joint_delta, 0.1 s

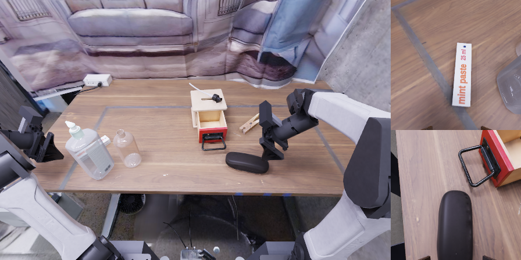R joints -5 98 76 -62 -36 -81, 327 -214 99, 13 58 -80, 98 -22 0, 70. L joints 52 126 110 -74 43 87, 325 535 84, 53 -42 -73, -58 -81 4, 64. Camera -66 20 618, 69 1 -72, 1 -100 -1

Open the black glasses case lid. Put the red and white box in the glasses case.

R498496497500503500499 L487551554451527506501
